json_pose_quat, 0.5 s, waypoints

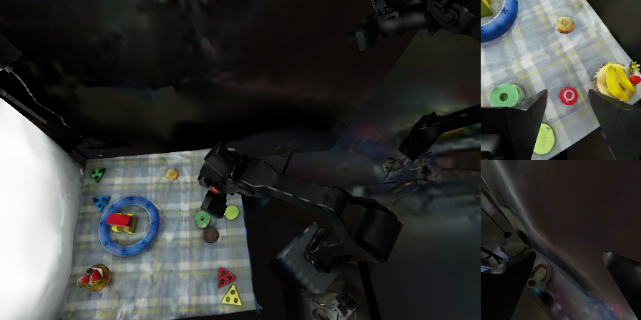R 354 -251 277, 77 0 -64, 0 -100 1, 86. L 348 335 67, 47 20 -86, 40 -92 0, 53. Camera 110 460 817, 30 -29 -91, -69 -72 0
{"right": {"position": [0.354, -0.251, 0.277], "rotation": [0.004, 0.905, 0.004, 0.426], "gripper": 0.086}, "left": {"position": [0.348, 0.335, 0.067], "rotation": [0.053, -0.943, -0.198, -0.261], "gripper": 0.053}}

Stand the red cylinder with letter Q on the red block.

{"left": {"position": [0.351, 0.333, 0.020], "rotation": [0.052, -0.943, -0.199, -0.261], "gripper": 0.054}}
